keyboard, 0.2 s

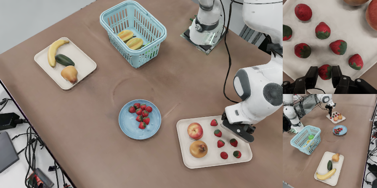R 403 934 303, 0 100 2, -80 -2 59, 27. Camera 966, 0 89 45, 100 0 0

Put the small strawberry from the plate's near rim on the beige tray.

> a1 r1 x26
